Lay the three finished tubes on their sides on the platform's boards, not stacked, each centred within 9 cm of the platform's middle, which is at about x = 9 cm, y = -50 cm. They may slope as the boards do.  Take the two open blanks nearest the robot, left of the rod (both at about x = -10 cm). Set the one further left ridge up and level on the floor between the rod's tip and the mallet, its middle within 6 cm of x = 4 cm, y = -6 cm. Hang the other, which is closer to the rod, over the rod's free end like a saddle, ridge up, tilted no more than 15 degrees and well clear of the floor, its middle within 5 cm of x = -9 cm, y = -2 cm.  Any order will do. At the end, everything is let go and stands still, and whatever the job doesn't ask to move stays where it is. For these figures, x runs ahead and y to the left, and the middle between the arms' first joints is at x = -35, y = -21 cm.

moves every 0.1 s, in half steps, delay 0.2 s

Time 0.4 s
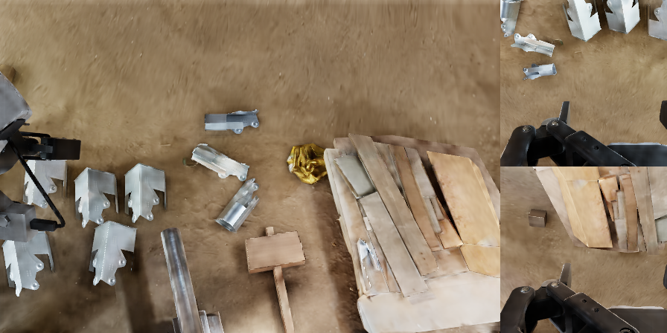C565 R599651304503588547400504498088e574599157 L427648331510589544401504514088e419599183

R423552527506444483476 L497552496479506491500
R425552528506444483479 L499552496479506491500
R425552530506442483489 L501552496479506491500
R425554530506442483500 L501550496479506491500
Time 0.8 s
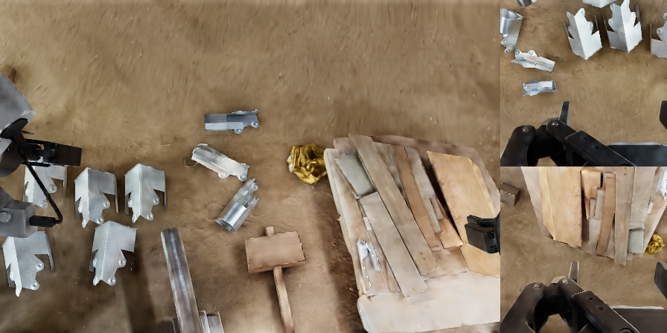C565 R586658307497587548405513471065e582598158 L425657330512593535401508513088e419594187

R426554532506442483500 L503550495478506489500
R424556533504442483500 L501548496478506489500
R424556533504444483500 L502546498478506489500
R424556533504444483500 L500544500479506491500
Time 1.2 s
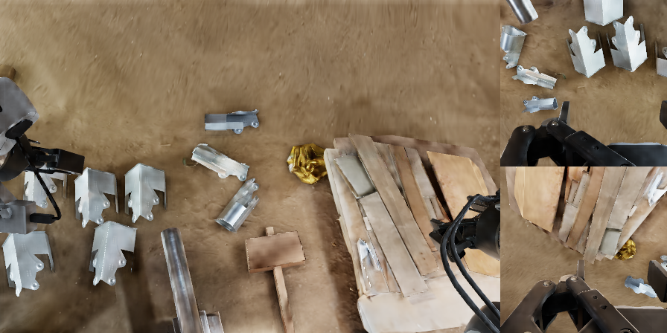C565 R573667311489587549421522443063e591593164 L424667329516596524402514513088e418589194

R426556534504444483500 L500544500479506491500
R426556534504442483500 L500542502479504491500
R426556536504442481500 L498542502478504489500
R424556537504444481500 L498542502478506489500
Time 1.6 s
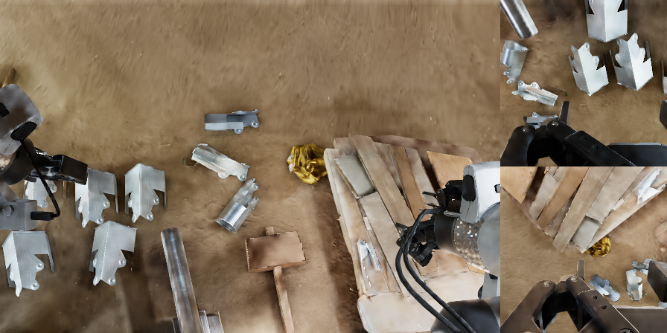C565 R561675314483587546441529424063e597586176 L424675328520597515402518512088e417585202

R425554540504444481500 L496542503479506491500
R425552542504444481500 L497542505479506491500
R426552546504444481500 L499542504479506491500
R426554546506444481500 L499544504478504489500
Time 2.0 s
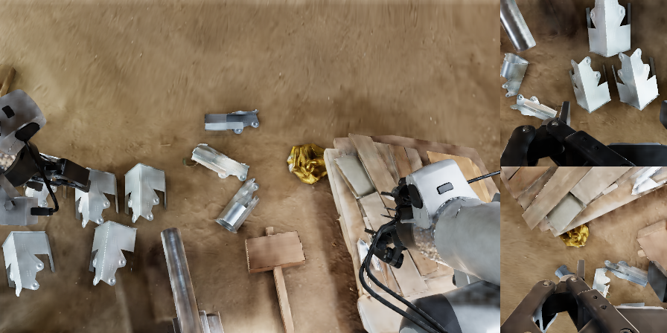C565 R551682316478588543464533413063e599581189 L423682328523597507403522511088e416581209

R426554548506444481500 L497544505478504489500
R426556548506444481500 L495544505479504491500
R426556548506444481500 L495544505479506491500
R424554549506446481500 L497544506479506491500
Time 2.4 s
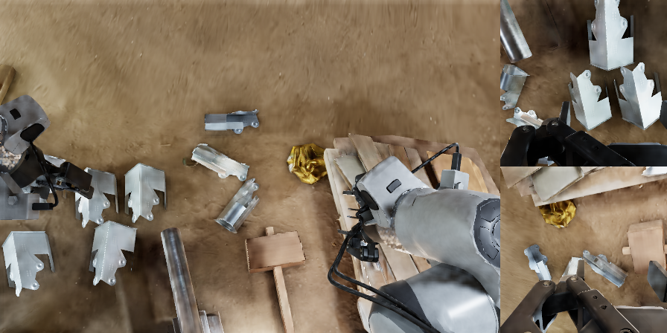C565 R538691320473589536496536407063e597576209 L422691327527596496404527509088e416577221

R424554551506446481500 L497544506479506491500
R422554551507446481500 L495544507479506491500
R424554551507446481500 L495546507477506491500
R424552553509446481500 L493546507477504491500
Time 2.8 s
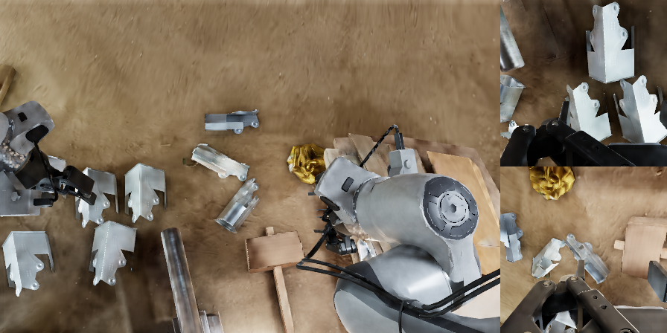C565 R526699323471591529524536410063e589575225 L421699326530594487405531508088e417575234

R436548551509452481500 L493546507479504491500
R448532547510460485500 L495530509485504492500
R452530547510462483500 L495530509485504492500
R463520539508468485500 L499516508489504493500
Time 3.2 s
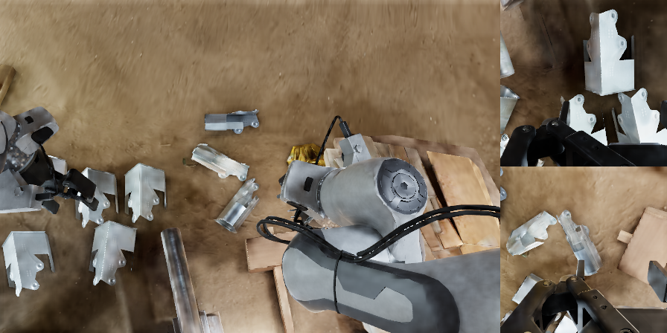C565 R517706326470592524544536418063e577575233 L420706326533592479406534505088e419574244

R457524540508466485500 L499518508487504494500
R466520535506472487500 L501512508489504493500
R462524531504472487500 L501516508489504491500
R464526529505472489500 L501516508491504491500
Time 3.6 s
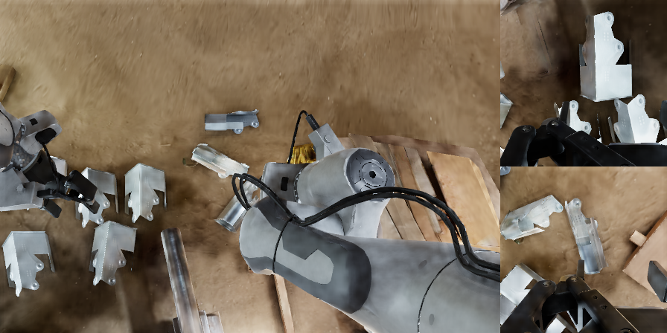C565 R510709330472593522560535428063e559578233 L419710326534590473407536504088e421575254

R466526529503474490500 L499516508491504493500
R469524526503476492500 L499514508491504493500
R475520524501480494500 L501510508493504493500
R479516521501484496500 L503506508493502493500
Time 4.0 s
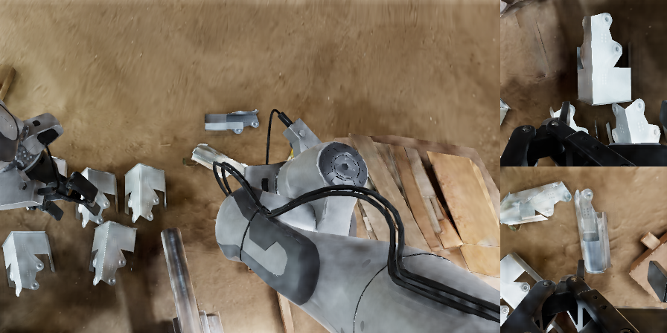C565 R505712331474594520570533436063e551580234 L418713326535589469407537503088e423575259

R481514521502486498500 L503502508495502495500
R480510519502488498500 L503500508495502495500
R478510517500488498500 L503500508495502495500
R478510515500488500500e491510523 L505500507495502493500
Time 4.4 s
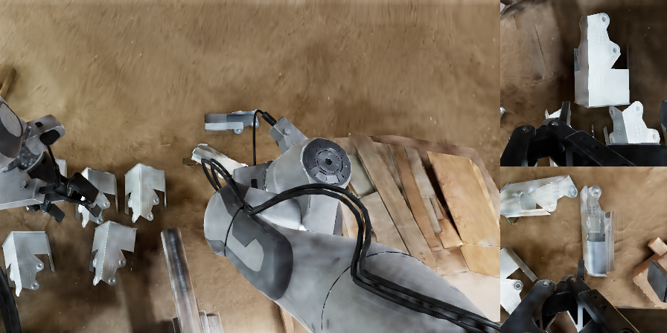C565 R503715333475595519575531442063e546583235 L418716326535587467408538502088e424577264

R484506514500490500500e497508521 L505498507497502494500
R492504513500494500500 L505496507497502494500
R498498514 L505492507499502494500
R498496512 L507490507499502494500
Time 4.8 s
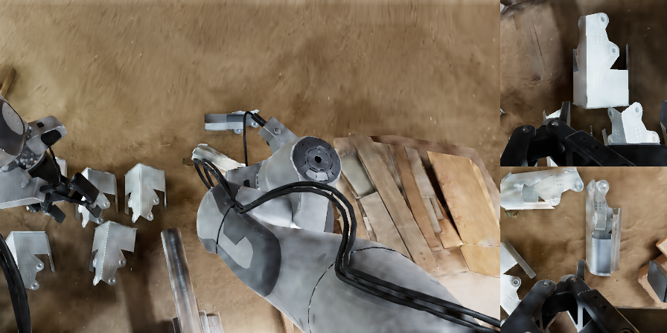C565 R501717333475595518577530444063e544584236 L418717326536587465408538501088e425577266

R497496510 L507488507499502494500
R497496510 L507488505499502494500
R497498508 L505492505
R499498506 L503496504
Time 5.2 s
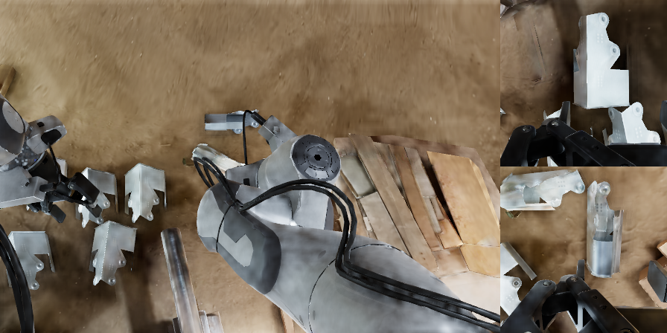C565 R500716334475595518577531445063e544584237 L418716326537586465408540501088e425577267

hold
hold
hold
hold
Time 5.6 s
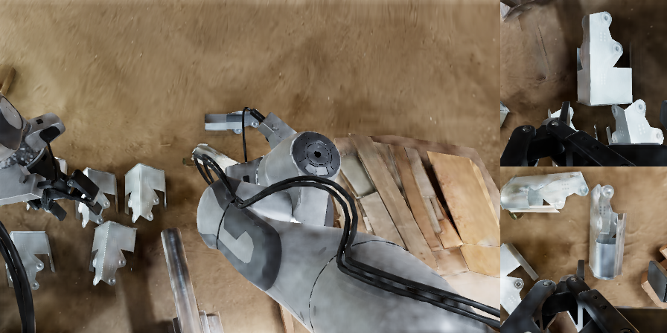C565 R500716335475595518578531445063e544584237 L418716327538586465409541502088e425577267

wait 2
R492518497 L502516488504496499500
R485536494 L507534475510494501500
R477560495500498500500 L515558462512492500500
R474574502e459538540 L520576455516490502500
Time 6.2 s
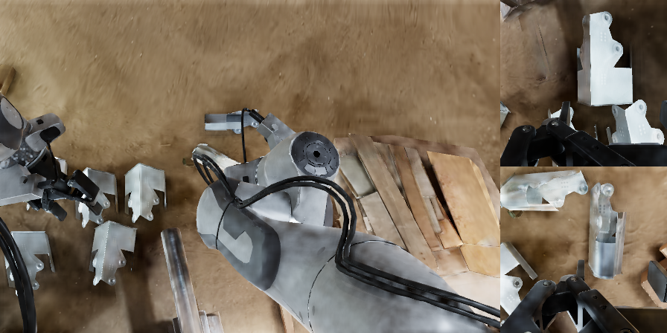C565 R499717334475595517578530446063e543585238 L419717326538585465409541501088e425578267

R479572507e464538545 L522572457514490502500
R484566516 L523568463512494502500
R487554520 L521560473509498505500
R489542522506504501500 L520554481507500505500
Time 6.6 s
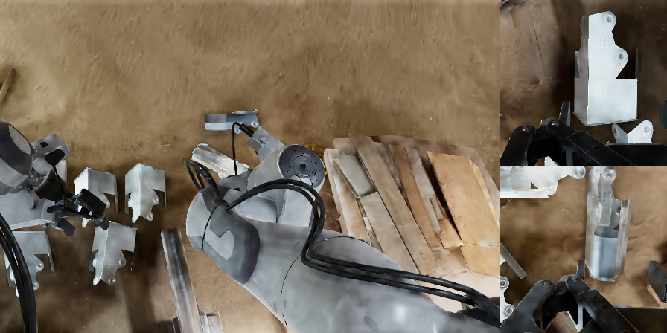C565 R496729332475596514580529447063e538590243 L422727320541587472410543499088e426578269

R489534520506504501500e495522537 L516548486505500505500
R490526517506502501500e503516538 L511542488503500506500
R494520515 L507536489503500506500
R500512514 L503530492503500506500
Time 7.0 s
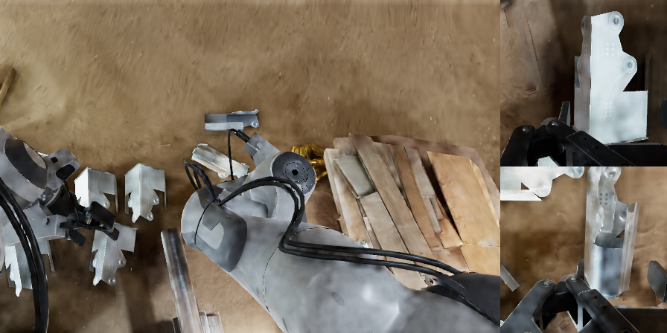C565 R494735334474595515579530446063e536593248 L425733318542587473410543499088e428579272

R500510514 L503526492505500505500
R498512512e514506526 L505526491505500505500
R497514510e516506530 L505526489505500505500
R499514510 L505524489503500506500
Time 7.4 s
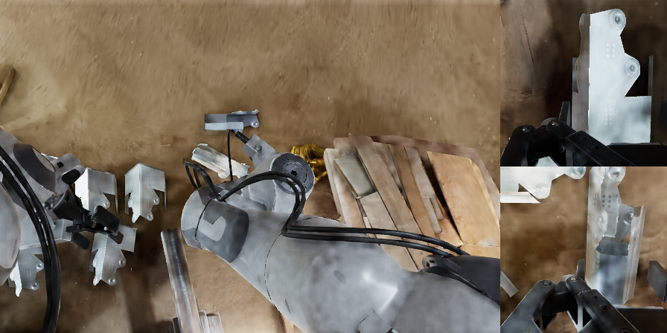C565 R493737335474595515579530447063e537595251 L426735318542587473410543499088e429580274

R503508510504506499500 L503520490503500506500
R501502508504506499500 L501516492503500506500
R501500506504506499500 L499512494505500505500
R501498504504506497500 L497510494505500505500
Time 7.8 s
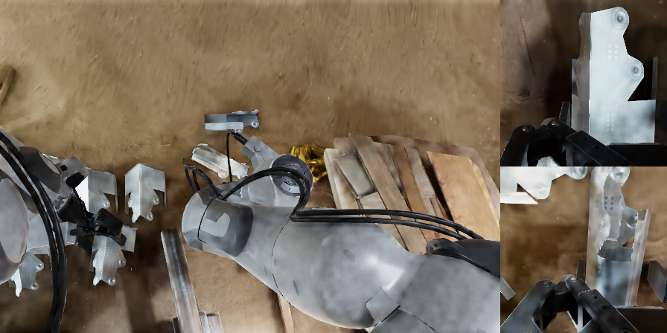C565 R493739335473595515579531448063e539595255 L427737317542587472410543499088e430581276

R501498504504506497500 L497508494505500505500
R503500504504506497500 L497508494505500505500
L499506494
L501502496
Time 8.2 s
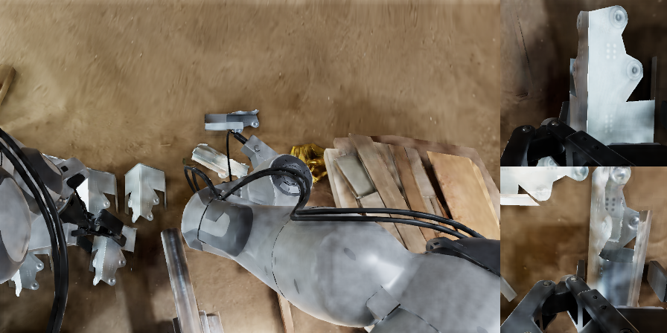C565 R493738336474595516579531447063e539596255 L426738317540588473409541499088e430581276

hold
hold
hold
hold
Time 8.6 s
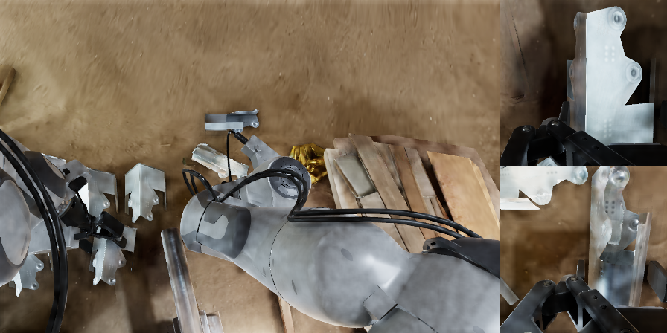C565 R493739336474595517578531446063e538596255 L426739317539588474408540500088e430581276

hold
R504498499
R504498499
R504498499
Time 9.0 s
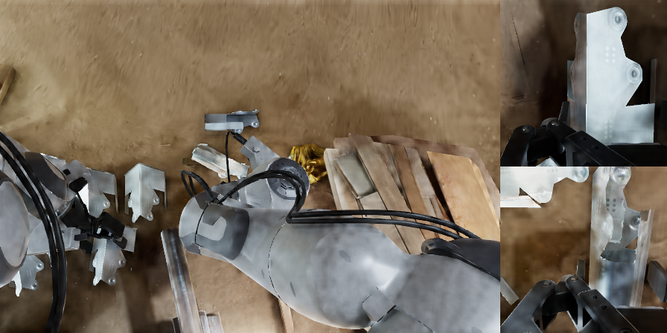C565 R492739336474595517578531446063e538596255 L426739316539588474409540500088e430581276

R504498499
hold
hold
hold
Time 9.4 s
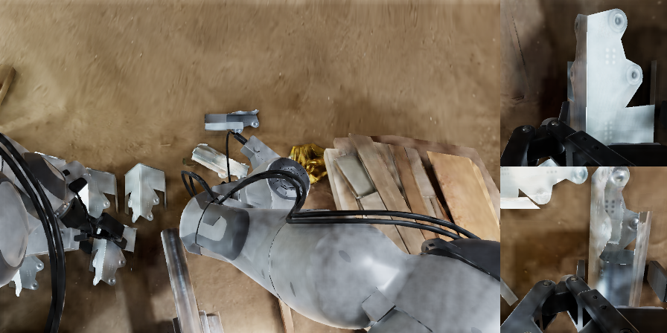C565 R493739336475595518578531446063e538596255 L426739316539588474409540500088e430581275

hold
R500498498500498500460 L500498500500500500460
R500498498500498500460 L500498500500500500460
R500498498498500500460 L500498500500500500460
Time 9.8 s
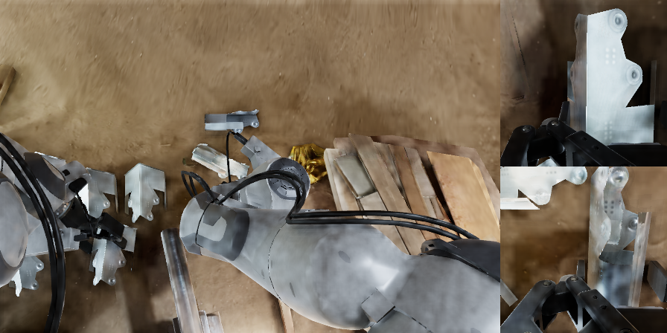C565 R493739336475595518579531446060e538596254 L426739316539588475409540500084e429581275

R500498498498500502460 L495504497498500500460
R500498498498500502460 L495506497498502502460
R500498498498500502460 L496504499498502502460
R500498498498500502460 L496504499
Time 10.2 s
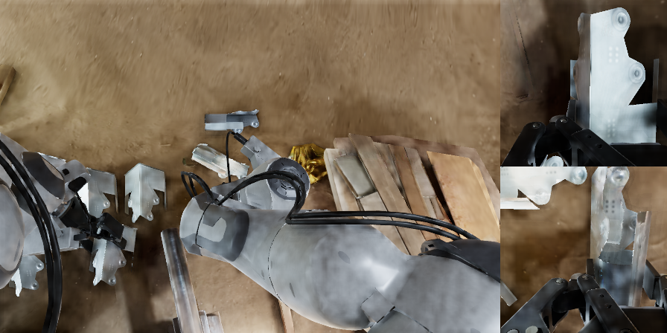C565 R493739336475595518579530446047e538596254 L427738316540588475409541500077e429580274

L496504501
L496504501
L496504501
L496504501
R500486498 L499486496
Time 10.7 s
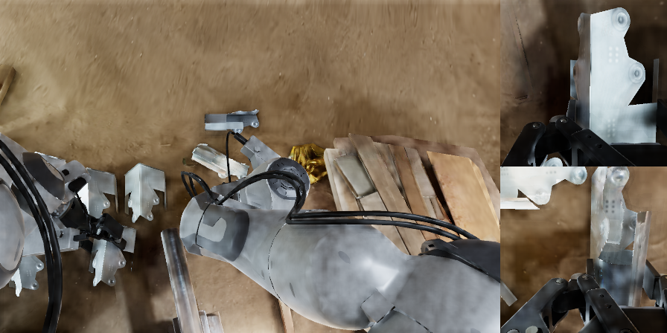C565 R493739336475595517579530446047e538596254 L427738316540588475409541500077e429580274

R502474498 L501466492
R505444495 L507422479
R511418492e552448465 L516376470
R513398488e564438451 L531340459501492494490
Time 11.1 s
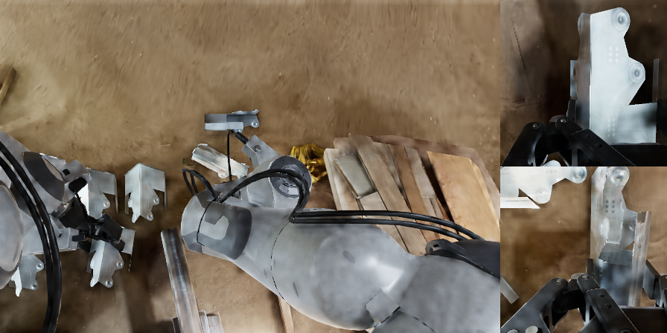C565 R493737336474595516578531446047e540594253 L425737315536589472408538502077e427579270

R510418485 L538364465505490489490
R514416482 L539358458507490489490
R512446486 L531402461505492491490
R509468491 L524434468501494494490
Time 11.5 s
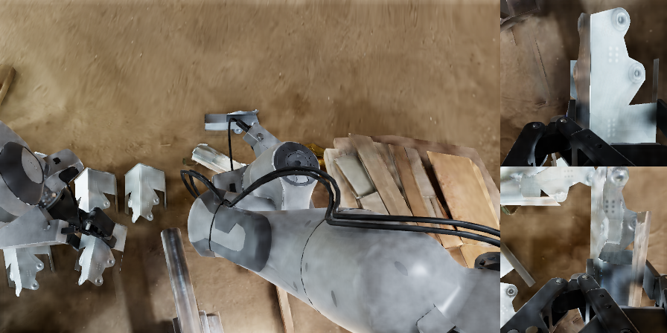C565 R494724335473595517578531446047e546588249 L426719312536589472408538502077e421575251

R503486494 L521462477501494494490
R499498496 L516480482497496496490
L512486484
R496500501 L510488486
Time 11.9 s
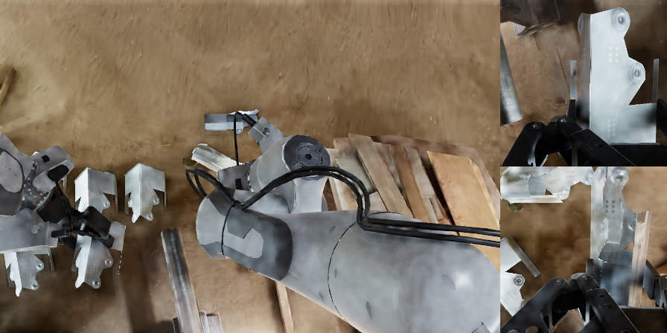C565 R496720334473595516578531446047e550585246 L428712310538589475408540502077e417574238

R497498505 L509488491
R499498506 L505490493
R501500508 L501492496
R501500506 L502496498
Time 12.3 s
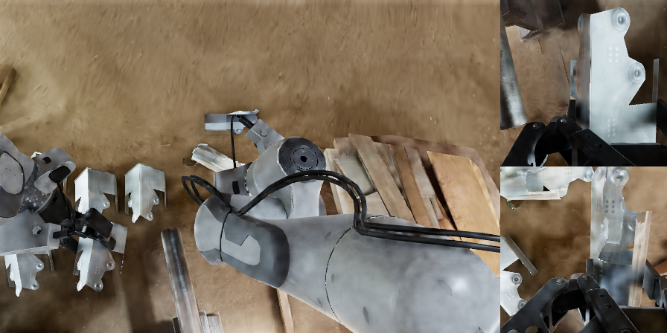C565 R495720333474595516578530446047e550585245 L429711309539588473408540500077e417574237

R499500506
R499500504
R499500504
hold
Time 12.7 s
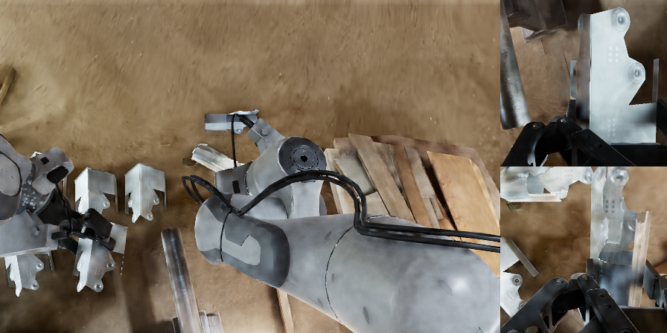C565 R496720334474595517578531446047e550585245 L430711308539588474409541500077e417574235

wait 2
R525494503502506498490 L504486501500498500490
R553486503504514497490 L510470501500494500490
R579480499504520497490 L518454502500492500490
R594472493502524498490 L522442501502490500490
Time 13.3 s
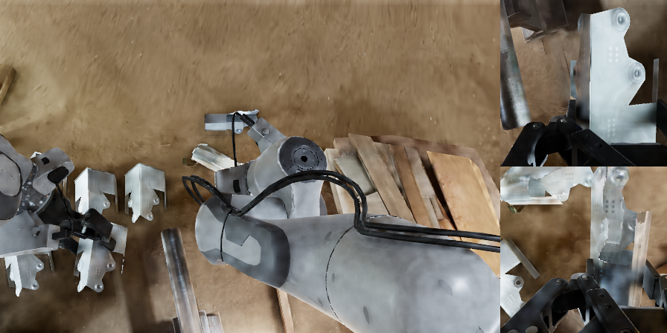C565 R498719335475595519577531444047e551584245 L430710308539588474409540499077e417574233

R599464487502524500490 L526438500502490500490
R574468482502518502490 L518450500504492499490
R572466478502518502490 L526458496504492499490
R576468480502520502490 L534464495502490500490
